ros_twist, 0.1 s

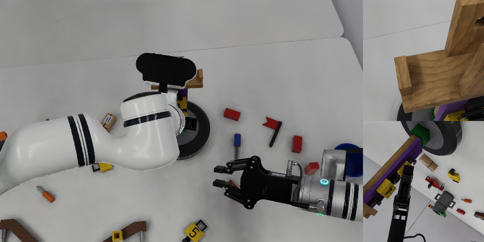R 285 -123 197, 39 87 -30, -78 14 -62, 20. L 438 -59 141, 46 -15 -87, -30 -95 1, 35. Camera 93 -28 799, 46 -5 -89, -11 -99 0

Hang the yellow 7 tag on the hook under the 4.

right_twist: {linear: {x: 0.000, y: 0.000, z: 0.000}, angular: {x: 0.00, y: 0.00, z: 0.00}}
right_gripper: {position: 0.019}
left_twist: {linear: {x: 0.005, y: -0.005, z: 0.000}, angular: {x: 0.04, y: 0.01, z: 0.53}}
left_gripper: {position: 0.024}
